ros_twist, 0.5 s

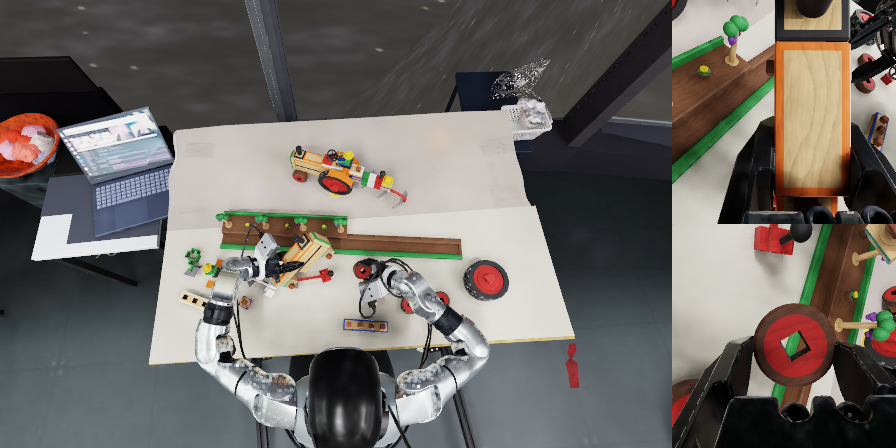R 306 -63 98, 40 60 -70, 75 23 62, 51. L 331 116 150, 28 -85 -45, -82 -46 35, 31. Camera 77 4 1031, 37 1 -93, -3 -100 -2

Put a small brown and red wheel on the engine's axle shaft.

right_twist: {linear: {x: 0.019, y: 0.007, z: 0.073}, angular: {x: 0.19, y: -0.56, z: 0.33}}
right_gripper: {position: 0.037}
left_twist: {linear: {x: 0.005, y: -0.002, z: 0.005}, angular: {x: -0.02, y: 0.00, z: 0.03}}
left_gripper: {position: 0.018}
